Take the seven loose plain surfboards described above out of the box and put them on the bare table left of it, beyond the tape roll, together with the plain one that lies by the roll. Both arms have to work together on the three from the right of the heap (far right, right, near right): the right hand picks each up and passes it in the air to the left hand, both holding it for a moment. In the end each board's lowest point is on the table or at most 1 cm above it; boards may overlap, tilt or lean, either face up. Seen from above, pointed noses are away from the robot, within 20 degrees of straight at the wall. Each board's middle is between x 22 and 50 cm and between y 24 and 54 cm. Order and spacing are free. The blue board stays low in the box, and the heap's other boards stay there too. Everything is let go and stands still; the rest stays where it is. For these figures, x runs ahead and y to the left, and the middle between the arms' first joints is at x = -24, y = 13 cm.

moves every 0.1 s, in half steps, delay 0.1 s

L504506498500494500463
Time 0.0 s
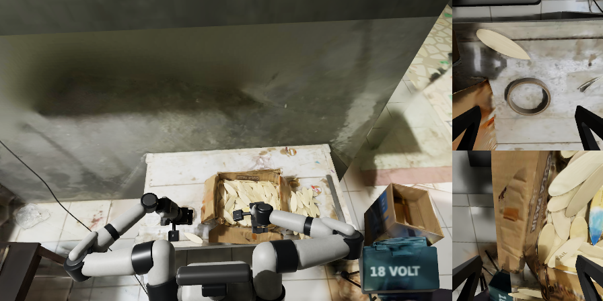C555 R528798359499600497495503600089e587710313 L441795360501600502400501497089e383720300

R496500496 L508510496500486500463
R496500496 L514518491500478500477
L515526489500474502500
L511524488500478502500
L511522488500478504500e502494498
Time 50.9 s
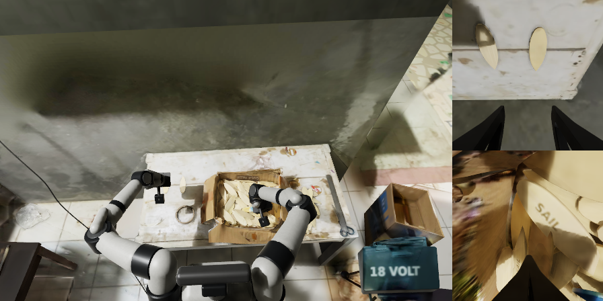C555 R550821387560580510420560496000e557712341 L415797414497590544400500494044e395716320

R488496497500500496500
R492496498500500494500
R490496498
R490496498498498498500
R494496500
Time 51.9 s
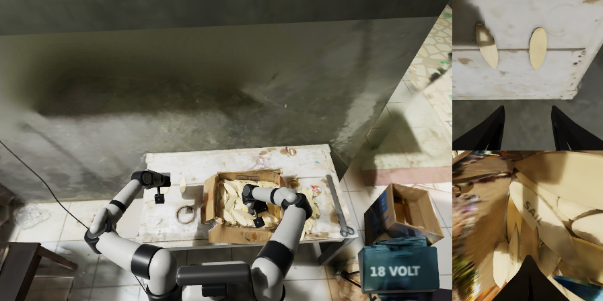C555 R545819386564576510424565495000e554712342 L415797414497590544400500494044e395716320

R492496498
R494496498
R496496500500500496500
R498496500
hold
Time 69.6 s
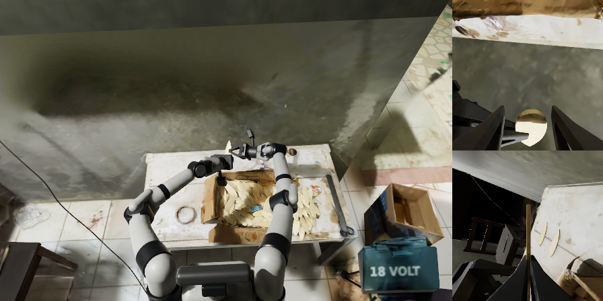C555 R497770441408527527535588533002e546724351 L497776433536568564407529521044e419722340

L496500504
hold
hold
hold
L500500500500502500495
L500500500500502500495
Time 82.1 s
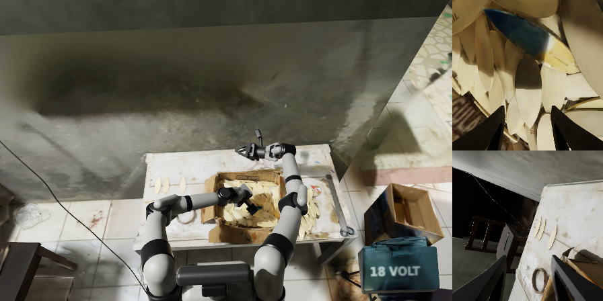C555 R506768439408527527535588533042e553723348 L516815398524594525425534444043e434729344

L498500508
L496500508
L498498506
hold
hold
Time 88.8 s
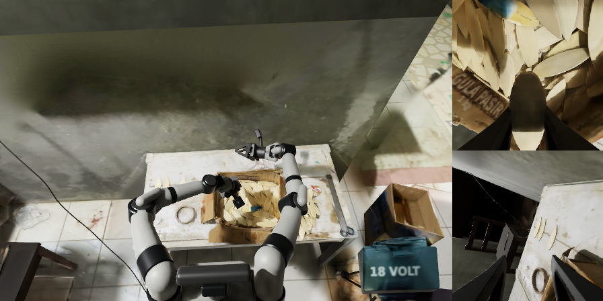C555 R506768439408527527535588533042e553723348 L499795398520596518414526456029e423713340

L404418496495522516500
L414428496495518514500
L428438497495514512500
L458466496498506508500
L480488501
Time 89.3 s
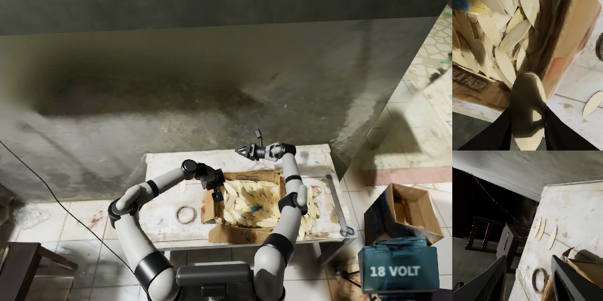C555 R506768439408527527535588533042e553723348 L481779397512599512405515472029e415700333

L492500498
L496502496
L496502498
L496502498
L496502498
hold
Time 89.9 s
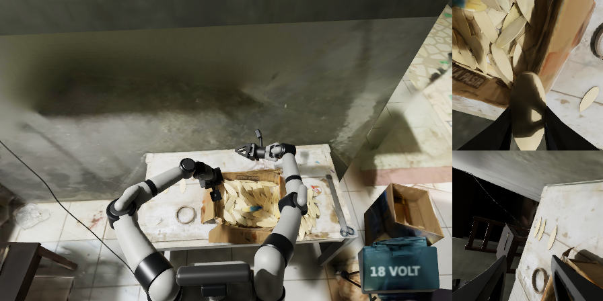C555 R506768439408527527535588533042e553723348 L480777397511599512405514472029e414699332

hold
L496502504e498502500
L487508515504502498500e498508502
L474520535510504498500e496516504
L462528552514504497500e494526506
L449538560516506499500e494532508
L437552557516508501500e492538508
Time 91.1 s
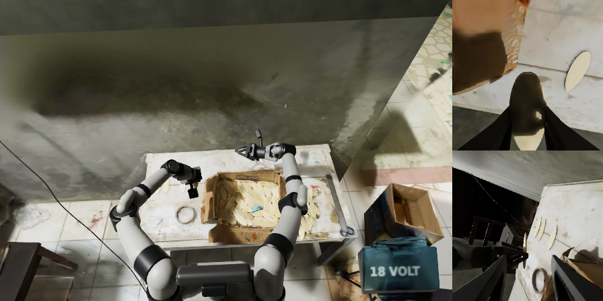C555 R506768439408527527535588533042e553723348 L451799416509596527402513484029e411713334

L399600471490510508500e494550500
L398596459486508509500e496548500
L408588450484508509500e496544498
L420576446482506507500e498538498
L436562449484504505500e500532498
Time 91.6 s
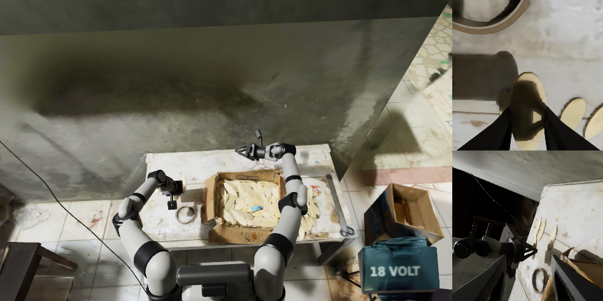C555 R506768439408527527535588533042e553723348 L425822407501599517400503491029e410724334

L454544460488504503500e500524498
L477526473492504500500e500516500
L490510490e502508500
hold
hold
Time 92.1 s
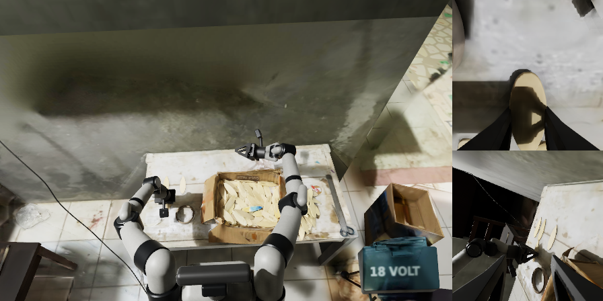C555 R506768439408527527535588533042e553723348 L416830400499600509400499492029e410728333

hold
hold
hold
hold
L500500500498500500516
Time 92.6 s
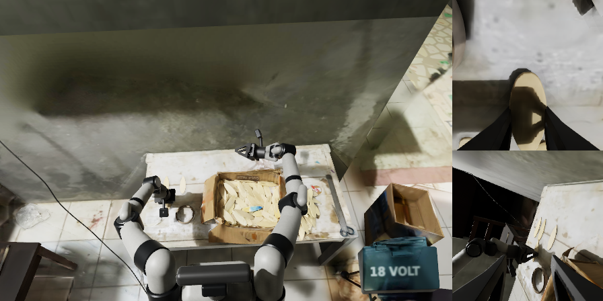C555 R506768439408527527535588533042e553723348 L416830400499600509400500493029e410728334

L500500500498500500516
L502500500500500500510
hold
hold
hold
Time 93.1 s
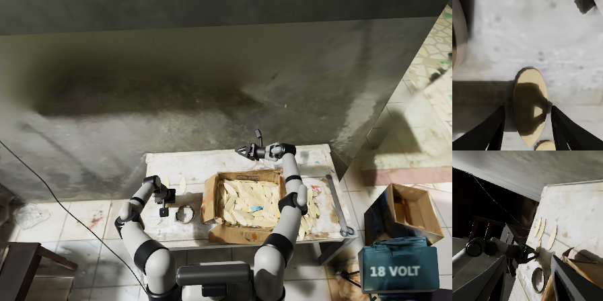C555 R506768439408527527535588533042e553723348 L417830401500600508400500493043e410728334

L500472498
L504442498
L524418497
L544412494
L563416489
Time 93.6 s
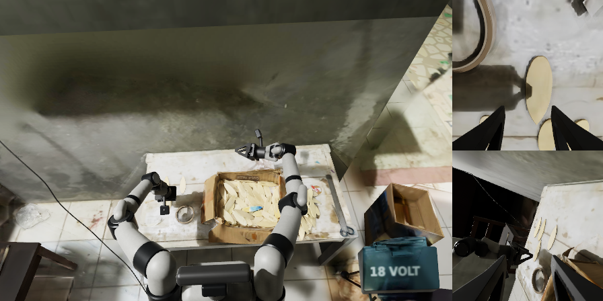C555 R506768439408527527535588533042e553723348 L421819399500600508400501493043e407721331

L565418489
L560416491
L560416491
L565416489
L567418487
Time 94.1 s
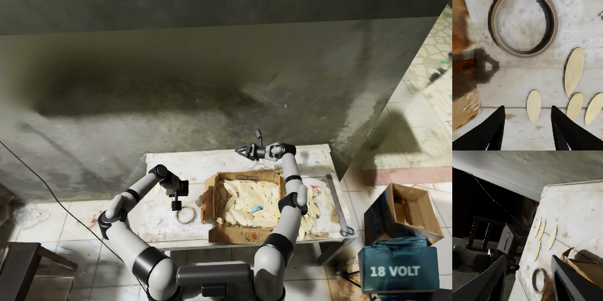C555 R506768439408527527535588533042e553723348 L439799396500600508400501493043e405707328

L565418487
L565418489
L558430491
L552442490
L528470491
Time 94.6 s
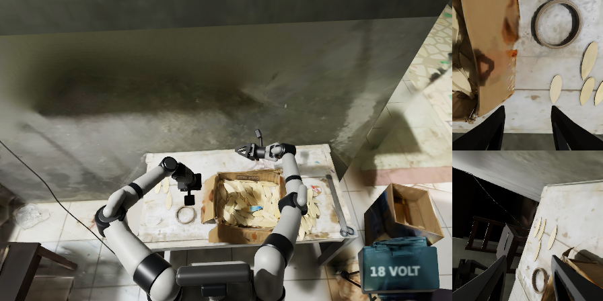C555 R506768439408527527535588533042e553723348 L456779393500600509400501493043e408697326

L508494494
L496504498
L496504496
L496504498
L498504498
L498502498
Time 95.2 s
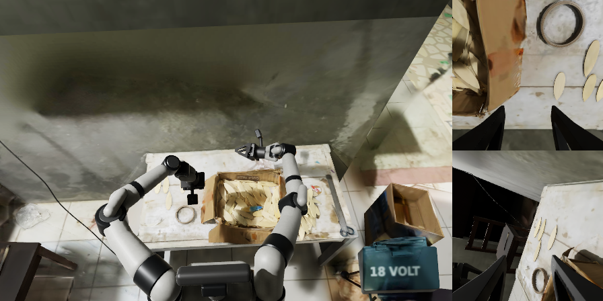C555 R506768439408527527535588533042e553723348 L458776393500600509400500493043e409695326

hold
hold
hold
L504504502500498500500e502502502
L518510507498492496500e508506508
L535520514496484494500e517514519
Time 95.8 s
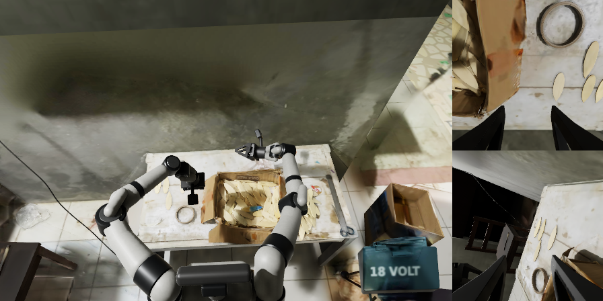C555 R506768439408527527535588533042e553723348 L459777393500600509400501491043e410695327

L549532520494476492500e527520529
L563542521492470490500e534526536
L573548521490466490500e542532540
L579554520488460491500e552536542
L581560514484456493500e558538543
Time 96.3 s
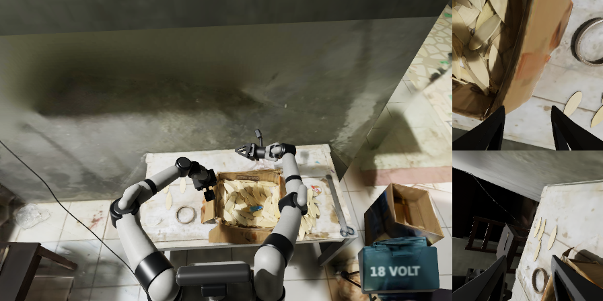C555 R506768439408527527535588533042e553723348 L473786399506600504407507464043e417701334

L584564506482454497500e564542539
L582564498480454499500e568542535
L581564486478454501500e571540531
L575560475476456505500e571538525
L570554467476458507500e571534519
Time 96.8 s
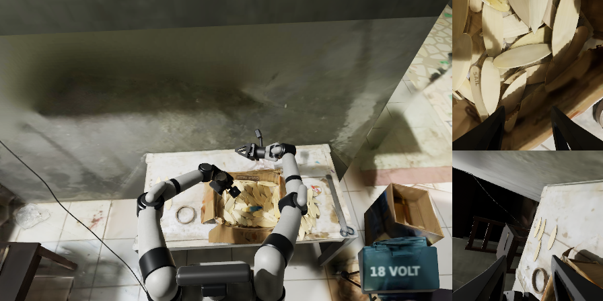C555 R506768439408527527535588533042e553723348 L491802399508599490432498427043e433710343

L566548461478462507500e567530513
L558540459480466509500e560526509
L550530458480470509500e554522504
L542522464484476507500e544518502
L529516471488482505500e532512501
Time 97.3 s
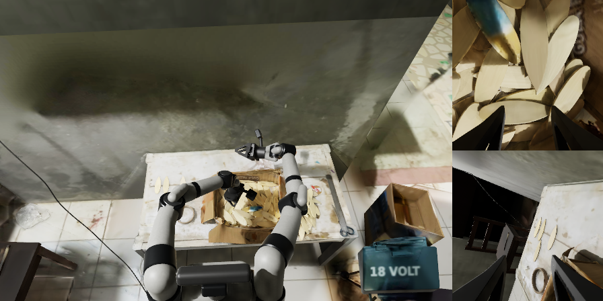C555 R506768439408527527535588533042e553723348 L505812390507596474460478411043e448717346

L517510483492490504500e518506501
L506504494e508502500
hold
hold
hold
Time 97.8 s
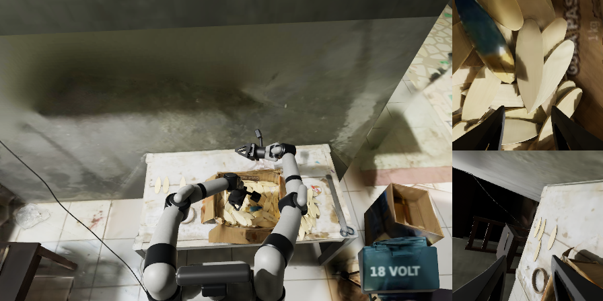C555 R506768439408527527535588533042e553723348 L508814386506595469466473410043e452719346

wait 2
L500504500
L502510496502502500500
L502514494
L504514496502502502500
L506512498
L506510498
L502510500504502500500
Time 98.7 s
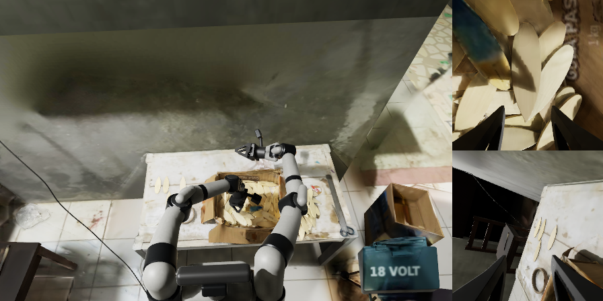C555 R506768439408527527535588533042e553723348 L509817384505595468466471411043e453720346

L500510502
L500510500
L502512500504502502500
L504512498
L506510500504504500500
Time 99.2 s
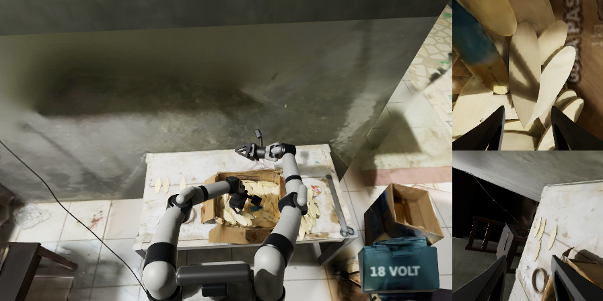C555 R506768439408527527535588533042e553723348 L509819383504595468466472411043e453721346

L502510502
L500512504504502502500
L502510502
L502506502
L500504504
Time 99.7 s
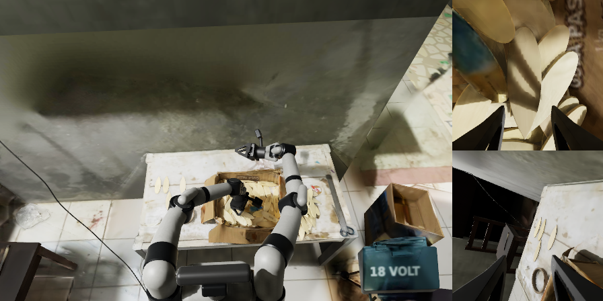C555 R506768439408527527535588533042e553723348 L510821382503595468465472411043e455723346

L500502504
L498502506
L498502506
L500502506
L500502504
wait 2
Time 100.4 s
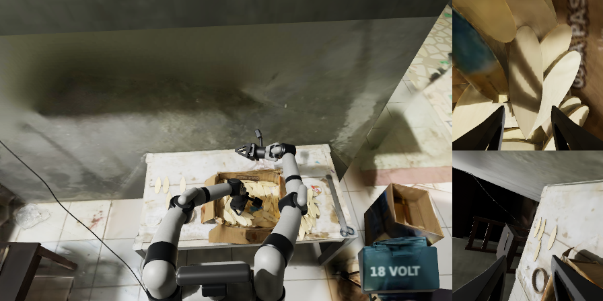C555 R506768439408527527535588533042e553723348 L510821383503595469465472411043e455723346

hold
L500502500
L500504498
L500508498
L500508498
L500508498
L502506498
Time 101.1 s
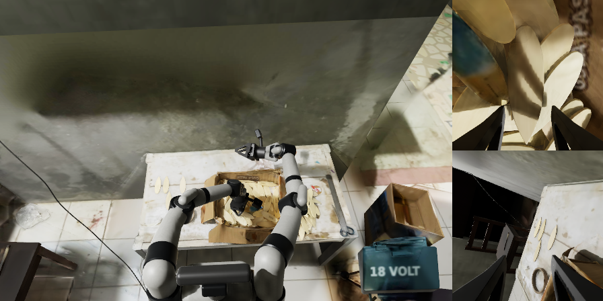C555 R506768439408527527535588533042e553723348 L510823382503595470465473411043e455724346

L502506498
L500506498
L498504500
hold
hold
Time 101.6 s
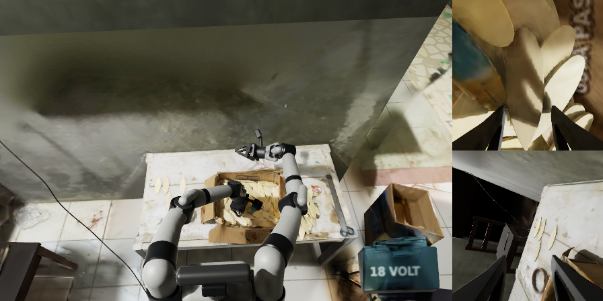C555 R506768439408527527535588533042e553723348 L510824382503595470464473411043e455724346

hold
L500500502502500500495
L500500502502500500495
L500500500500502500494
L500500498500502500494
L500500498500500500494
L502500498498500500494
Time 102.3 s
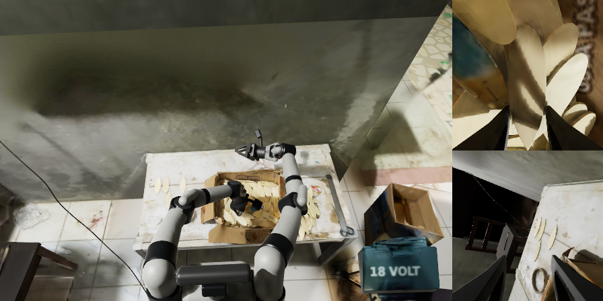C555 R506768439408527527535588533042e553723348 L510824382503596471464473410033e455724346

L502500498498500500494
L502500500500500500494
L502500498500500500494
L502498498500500500494
L500498500500500500495
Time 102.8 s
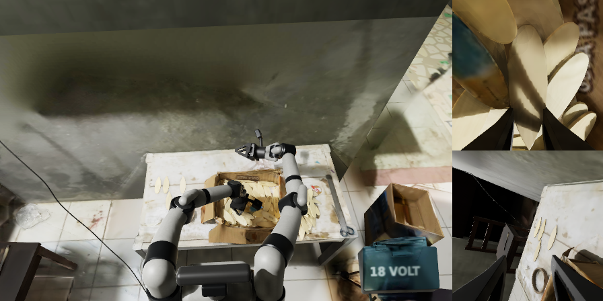C555 R506768439408527527535588533042e553723348 L509824382502596471464473410025e455724346

L502500498500500500495
L500494502500500500507
L500486504
L500478504
L498470506
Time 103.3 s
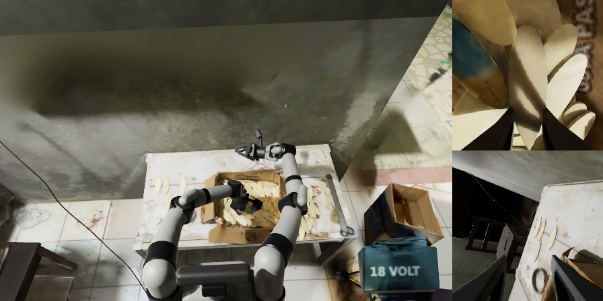C555 R506768439408527527535588533042e553723348 L510823382502596471463474411025e455723346

L492456506
L492442502
L474436509500506498500
L455434514502512498500
L425434523506522498500
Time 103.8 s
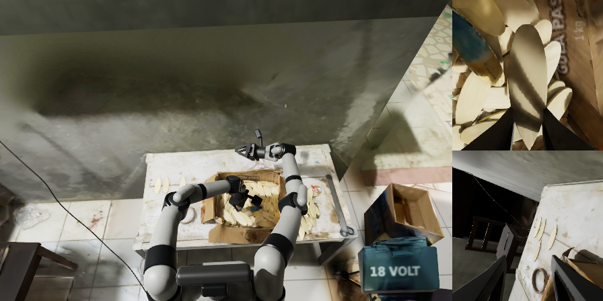C555 R506768439408527527535588533042e553723348 L507811383501596472459475412025e450715345

L409434528510530496500
L397434529512534499500
L390436531512534501500
L395434529510534498500
L397434529510534498500
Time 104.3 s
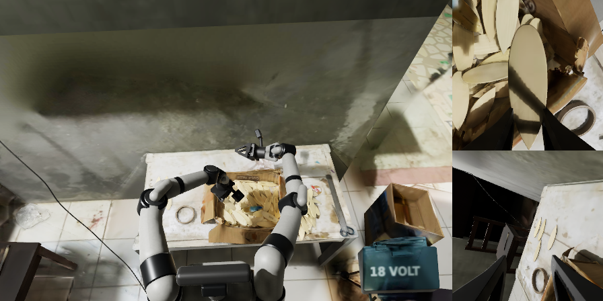C555 R506768439408527527535588533042e553723348 L487795389499598479434484427025e434700340

L395436527512534499500
L399434527512534499500
L413442524510530498500
L427448527510524498500
L457468518506512498500
